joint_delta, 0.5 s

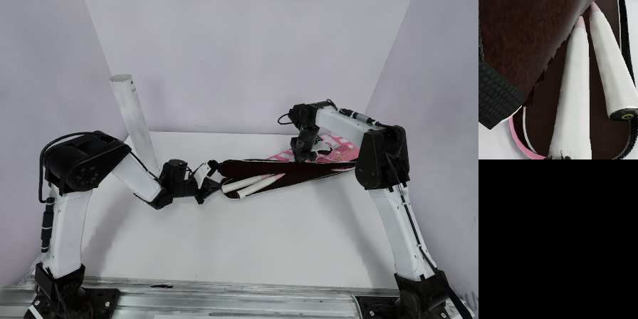R joints 22 141 130 -70 5 102, 483 -217 74, 18 -1 -98, 97 17 18, 2. L joints -32 121 49 45 23 11, 384 88 36, 48 -77 -42, -85 -53 0, 8. Camera -177 1 658, 75 1 -66, 3 -100 1

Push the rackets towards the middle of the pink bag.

R512499495502479496498 L473549578474473481501
